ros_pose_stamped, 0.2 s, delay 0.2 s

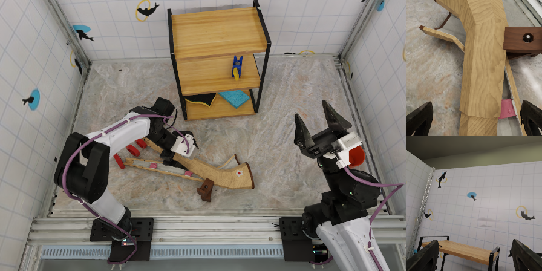R 175 -219 420, 69 41 60, 40 -90 17, 66. L 218 82 95, -20 -63 -75, -90 42 -11, 79. Camera -179 5 951, 49 3 -87, 0 -100 -4
right_pose: {position: {x: 0.1754, y: -0.2190, z: 0.4198}, orientation: {x: -0.418, y: -0.165, z: -0.881, w: 0.148}}
right_gripper: {position: 0.0662}
left_pose: {position: {x: 0.2179, y: 0.0820, z: 0.0951}, orientation: {x: 0.485, y: -0.801, z: 0.230, w: 0.266}}
left_gripper: {position: 0.0791}

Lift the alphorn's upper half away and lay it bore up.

right_pose: {position: {x: 0.1754, y: -0.2190, z: 0.4199}, orientation: {x: -0.418, y: -0.165, z: -0.881, w: 0.148}}
right_gripper: {position: 0.0666}
left_pose: {position: {x: 0.2063, y: 0.0542, z: 0.0649}, orientation: {x: 0.460, y: -0.818, z: 0.176, w: 0.297}}
left_gripper: {position: 0.0804}
